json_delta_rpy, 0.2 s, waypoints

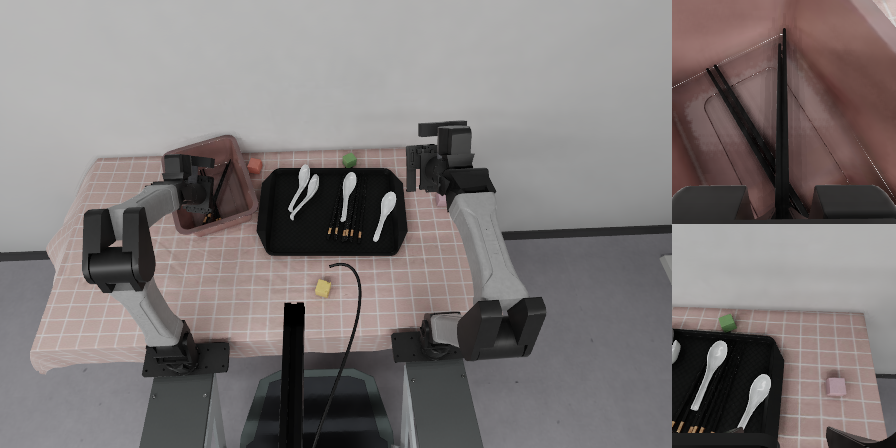R 337 -294 241, 73 1 -68, 3 -100 1, 73. L 413 284 36, 54 -12 -84, -20 -98 1, 10. Camera -171 -49 979, 48 -3 -88, -6 -100 0

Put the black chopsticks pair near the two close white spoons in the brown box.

{"right": {"position": {"x": -0.1, "y": 0.0, "z": -0.2}}, "left": {"position": {"x": 0.7, "y": 0.0, "z": 3.8}, "rotation": {"roll": 0.0, "pitch": -1.0, "yaw": 0.3}, "grip": 0.08}}
